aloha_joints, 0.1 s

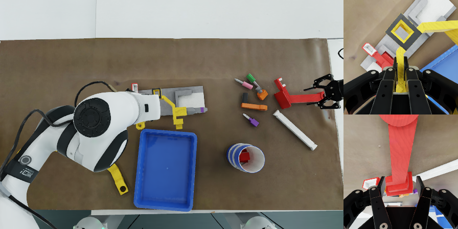R joints -22 37 -7 -79 32 94 49, 624 -583 69, -7 54 -84, -99 -10 3, 60. L joints -23 6 -10 -109 1 133 14, 578 93 202, 25 -15 -96, -69 -72 -6, 11. Camera 459 2 858, 12 0 -99, -1 -100 0
[-0.408, 0.098, -0.181, -1.906, 0.015, 2.314, 0.242, 0.13, -0.385, 0.649, -0.131, -1.385, 0.558, 1.636, 0.852, 0.68]

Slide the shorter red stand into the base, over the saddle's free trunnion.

[-0.408, 0.098, -0.181, -1.906, 0.015, 2.314, 0.242, 0.00, -0.390, 0.670, -0.128, -1.364, 0.572, 1.638, 0.862, 0.68]
